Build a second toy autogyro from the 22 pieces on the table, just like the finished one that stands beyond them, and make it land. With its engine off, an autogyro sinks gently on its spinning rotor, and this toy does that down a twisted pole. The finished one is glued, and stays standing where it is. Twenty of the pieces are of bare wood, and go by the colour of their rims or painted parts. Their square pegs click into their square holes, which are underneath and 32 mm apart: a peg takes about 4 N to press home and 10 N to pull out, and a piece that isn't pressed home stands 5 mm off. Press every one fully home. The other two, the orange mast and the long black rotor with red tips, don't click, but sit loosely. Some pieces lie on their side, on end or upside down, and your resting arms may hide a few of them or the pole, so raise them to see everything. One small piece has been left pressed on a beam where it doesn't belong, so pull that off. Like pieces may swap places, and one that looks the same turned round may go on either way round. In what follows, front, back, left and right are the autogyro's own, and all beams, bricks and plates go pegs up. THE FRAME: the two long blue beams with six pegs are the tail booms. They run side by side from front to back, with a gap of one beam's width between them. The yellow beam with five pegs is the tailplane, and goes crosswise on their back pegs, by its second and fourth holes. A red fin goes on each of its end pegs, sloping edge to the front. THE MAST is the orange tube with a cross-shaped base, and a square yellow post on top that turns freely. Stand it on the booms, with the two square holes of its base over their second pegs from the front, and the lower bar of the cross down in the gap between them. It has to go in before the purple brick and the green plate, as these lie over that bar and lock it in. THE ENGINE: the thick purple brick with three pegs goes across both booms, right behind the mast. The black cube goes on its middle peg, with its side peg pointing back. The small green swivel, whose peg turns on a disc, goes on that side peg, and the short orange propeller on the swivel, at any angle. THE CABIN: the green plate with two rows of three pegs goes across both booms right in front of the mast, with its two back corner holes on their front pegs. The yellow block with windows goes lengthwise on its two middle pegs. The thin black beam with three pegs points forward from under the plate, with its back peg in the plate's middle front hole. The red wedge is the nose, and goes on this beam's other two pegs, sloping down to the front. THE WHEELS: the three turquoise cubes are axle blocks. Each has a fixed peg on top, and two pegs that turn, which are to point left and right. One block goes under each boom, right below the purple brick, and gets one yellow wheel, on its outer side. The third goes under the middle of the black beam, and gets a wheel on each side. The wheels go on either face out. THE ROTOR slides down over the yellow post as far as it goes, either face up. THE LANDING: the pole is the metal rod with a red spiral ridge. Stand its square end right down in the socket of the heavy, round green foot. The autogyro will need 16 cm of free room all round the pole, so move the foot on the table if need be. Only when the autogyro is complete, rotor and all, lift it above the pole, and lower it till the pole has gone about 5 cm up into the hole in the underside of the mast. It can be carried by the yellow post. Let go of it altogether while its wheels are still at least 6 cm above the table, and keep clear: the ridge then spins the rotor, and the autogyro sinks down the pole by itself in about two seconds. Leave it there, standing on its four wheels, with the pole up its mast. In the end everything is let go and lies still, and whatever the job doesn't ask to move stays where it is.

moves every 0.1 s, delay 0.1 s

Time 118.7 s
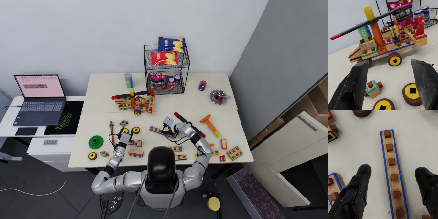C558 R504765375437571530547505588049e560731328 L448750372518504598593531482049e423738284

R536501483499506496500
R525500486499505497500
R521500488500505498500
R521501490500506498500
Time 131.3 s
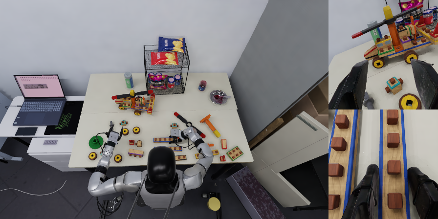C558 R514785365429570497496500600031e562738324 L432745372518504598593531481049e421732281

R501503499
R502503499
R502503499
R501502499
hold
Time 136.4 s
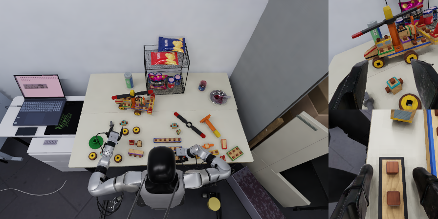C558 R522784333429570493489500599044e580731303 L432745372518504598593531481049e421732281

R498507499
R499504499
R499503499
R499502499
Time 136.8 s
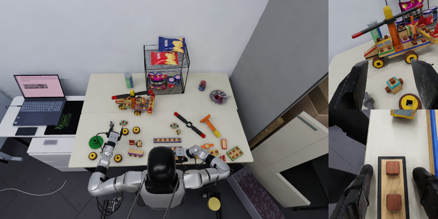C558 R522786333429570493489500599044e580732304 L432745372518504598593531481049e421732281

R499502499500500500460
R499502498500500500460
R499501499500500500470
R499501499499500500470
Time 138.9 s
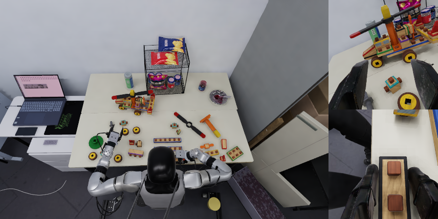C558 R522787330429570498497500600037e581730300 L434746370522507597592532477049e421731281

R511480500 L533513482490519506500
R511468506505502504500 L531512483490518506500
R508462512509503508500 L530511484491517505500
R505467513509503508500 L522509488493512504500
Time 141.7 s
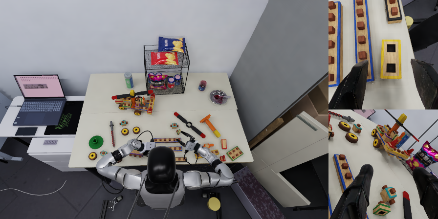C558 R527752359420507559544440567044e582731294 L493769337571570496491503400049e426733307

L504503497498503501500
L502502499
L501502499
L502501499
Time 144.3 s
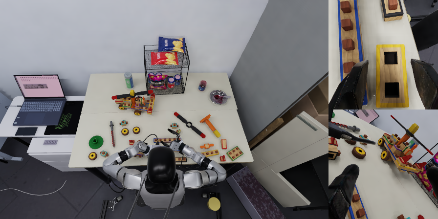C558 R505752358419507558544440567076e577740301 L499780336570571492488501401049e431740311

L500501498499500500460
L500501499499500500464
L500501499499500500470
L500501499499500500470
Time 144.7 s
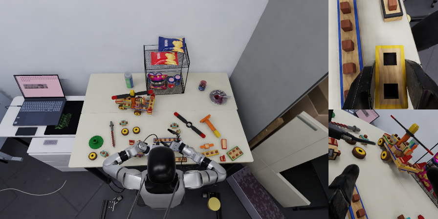C558 R505752358419507558544440567076e577740301 L499780336570571492488501401031e431740311

L500501499499499500470
L500490499
L499480500
L500468508498498496490
L502461518498496491490
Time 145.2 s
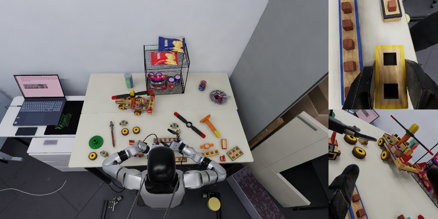C558 R505752358419507558544440567076e577740301 L499777336569572492490499401031e431739311

L501464520497495490490
L499469523493492489490
L499472524491489487490
L500476525489487485490
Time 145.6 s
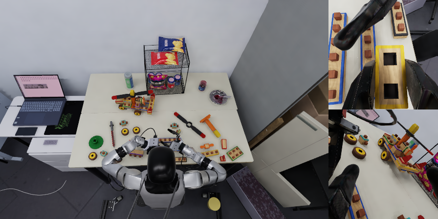C558 R505752358419507558544440567076e577740301 L499767342577563493496494400031e431737312

L501478523489487484490
L501481521488488483490
L500482520488488483490
L500482519488489482490
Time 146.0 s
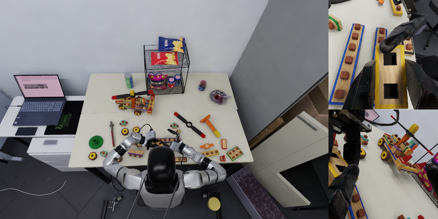C558 R505752358419507559544440567076e577740301 L499762349588548497509478403031e432739313

L500481519489489482490
L500480520490489481490
R498502497 L501479521491489480490
R498503497 L501477522492489480490
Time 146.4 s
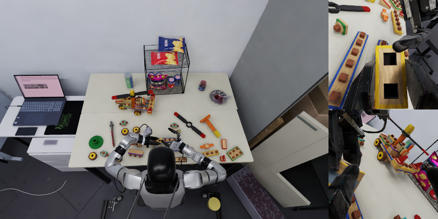C558 R506751360421505561546440565076e577740301 L498761353595532502516458411031e434743312

R497503495 L501476522493489479490
R496504493498497499500 L501474523493489478490e512512501
L501478519492491479490
R501498501 L498486517490492482490
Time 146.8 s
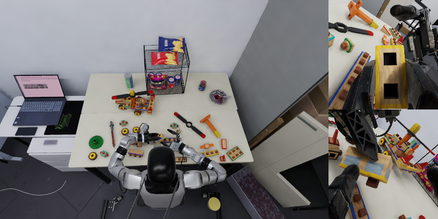C558 R504753358419507558543440568076e577740301 L499756360599510512516444419031e437747311

R501499502 L497486514492493484490
L498487512494495486490
L498487510495496488490
L499488509496496488490
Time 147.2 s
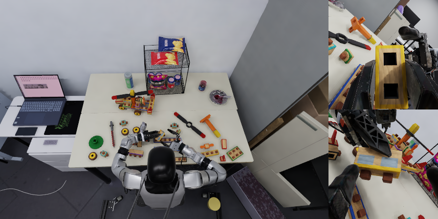C558 R505752358419507558543440567076e577740301 L498754364598495520512433427031e440750311

L499486508496497488490
L499487509496497488490
L499489507498498492490
L500491503500499495490
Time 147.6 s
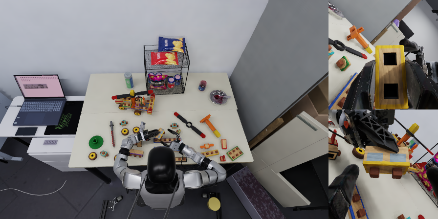C558 R505752358419507559544440567076e577740301 L498752367596485526507427432031e442751311

L501491501502500498490
L501492501
L501492500
L502492500502501498490
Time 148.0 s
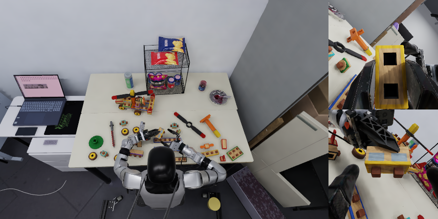C558 R505752358419507559544440567076e577740301 L498752367595484527507426433031e443752311

L502492500
L501494500
L500496500
L500498500
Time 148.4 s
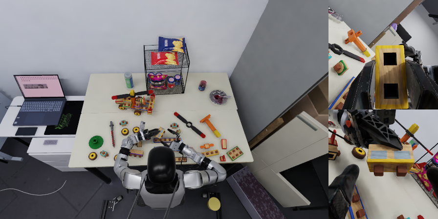C558 R505752358419507559544440567076e577740301 L498750367595482526505427432031e443751312

hold
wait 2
R490501507
R480502514499500500500
R480505515
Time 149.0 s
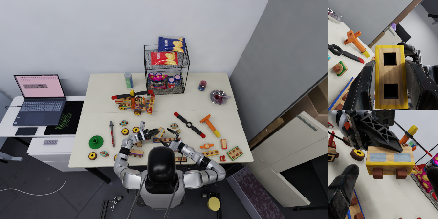C558 R502751360419505558544440567076e576741303 L498750367595482526505427431031e443751312

R486509512497501498500
R491508508
R493506506
R496505503
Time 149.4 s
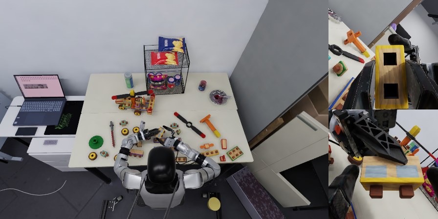C558 R497752364419507559544441567076e571744308 L498750367595482526505427431031e443751312

R498503501
R499502500500500499460
R499502500500499499460
R499501500500500500460
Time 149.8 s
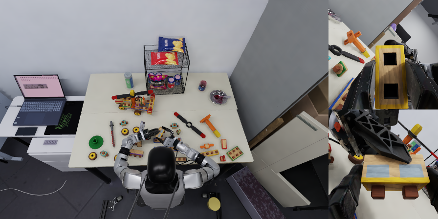C558 R496753364420508559544441568063e570744309 L498750367595482526505427431031e443751312

R499501500500500500460
R500501500500500500460
L500501500500500500515
L500501500500500500515
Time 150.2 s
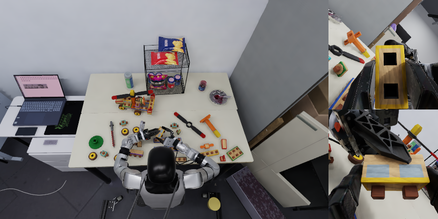C558 R496753364419508559544441568063e570745309 L498750367595482526505428431031e443751312

L500501500500500500513
hold
hold
hold
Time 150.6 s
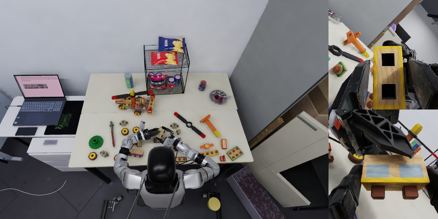C558 R496753364420508559544440568063e570745309 L498750367595482526505428431045e442751312

hold
L495501499
L490502497
L480505494
L472507493
R510500495501500498490 L471502493501500500500
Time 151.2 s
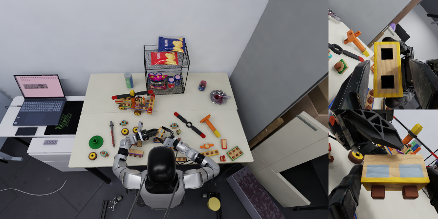C558 R496753364420508559544441568063e571744308 L494750366595482525504428431045e440751310

R520500489503500497490 L474495493503500500500
R530500487506499491490 L475497493501500500500
R534499488510498488490 L475501493498499501500
R526498492509498489490 L481502495
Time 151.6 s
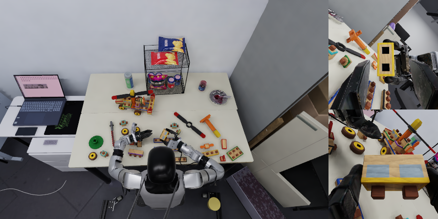C558 R505755361421512560539435565063e576740304 L485750364595482525505429429045e436749308

R525499492509497487490 L489502497
R530500492509497484490 L495500499
R535502492509496479490 L497500499
R532501493508495479490 L497500499
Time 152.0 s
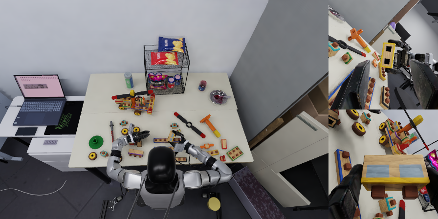C558 R516755358422520559524423559063e582731299 L482750363595483525505428430045e435748307

R531502495507495479490 L497500500
R531504495506495479490 L497500500
R530504496505494478490
R530504497504494477490
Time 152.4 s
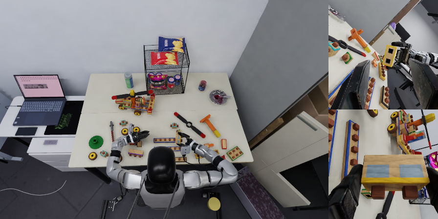C558 R527756356425535555499415553063e584719296 L481750363595483526505428431045e434748306

R529504497502494477490
R530505497501494477490
R530505498501494477490
R531504499501495477490
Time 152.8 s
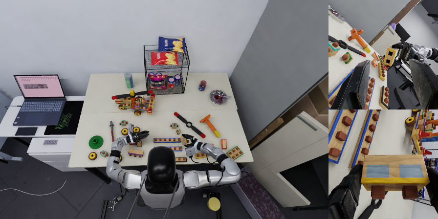C558 R536757354432554550471418549063e584710295 L481750363595482526505428431045e434748306

R532503499500495477490
R533503499499495477490
R534503499499495476490
R536504499499496476490
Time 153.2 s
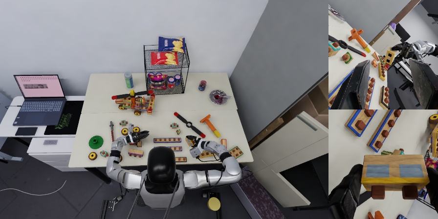C558 R545758352444570544446429545063e583705294 L481750363595482526505428431045e434748306

R539504498498497476490
R541503498497498476490
R545503498497499475490
R548503498497500475490
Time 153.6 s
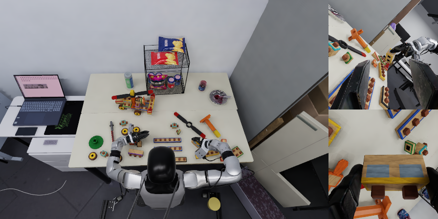C558 R556760350462585538426448543063e582702294 L481750363595482526505428431045e434748306

R551504498496502476490
R552503498496503478490
R543501500497504483490
R542502499498505485490
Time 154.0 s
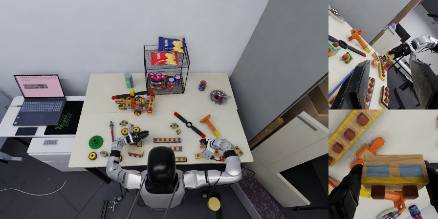C558 R571762349485593533415471544063e582701294 L481750363595482526505428431045e434748306

R544503498498507485490
R549504497498508484490
R551505495498511485490
R552506495498512487490
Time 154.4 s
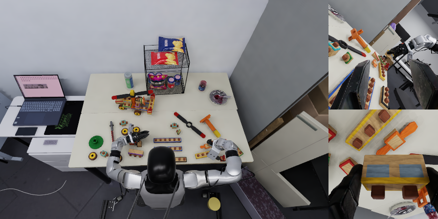C558 R583764348501595530414485549063e582702294 L481750363595482526505428431045e434748306

R553506495499513487490
R540503496500510490490
R540503495501512490490
R543505495501515491490
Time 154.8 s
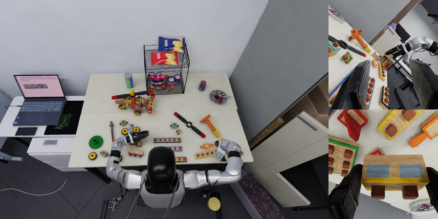C558 R596767346515595528419496558063e583705294 L481750363595482526505428431045e434748306

R548506495502517490490
R548506494503517490490
R546505494504517491490
R541504493504516492490
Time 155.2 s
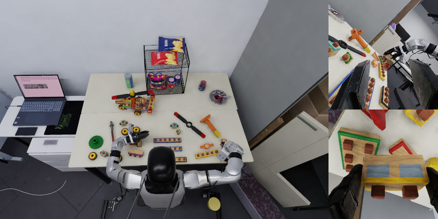C558 R608771345526593527429500570063e584709295 L481750363595482526505428431045e434748306

R532501494503512493490
R528501495503510494490
R524502495503509495490
R523502494502509495490
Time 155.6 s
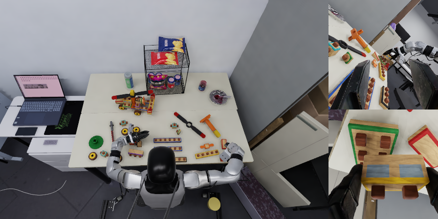C558 R615774345533591527437500578063e584712295 L481750363595482526505428431045e434748306

R521500495502508495490
R520500495501507495490
R519498495502507495490
R519498495502507495490
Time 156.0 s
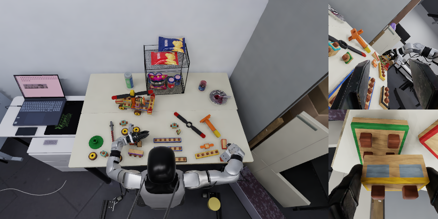C558 R619776344536589526442499582063e584714296 L481750363595482526505428431045e434748306

R518499495502507495490
R516498496501506496490
R514496495500504496490
R512495495500503496490
